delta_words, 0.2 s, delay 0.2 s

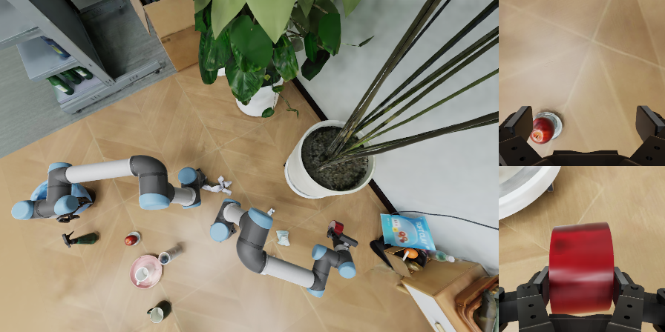R 529 1209 -128, 25 82 51, 90 1 -44, 47. L -898 1072 1, 0 100 1, 59 -1 81, 85. Camera 1437, 0 97 22, 100 0 0

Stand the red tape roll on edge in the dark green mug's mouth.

R left 17 up 18 near 12 cw 1 close 40 L right 0 tipaway 0 open 1
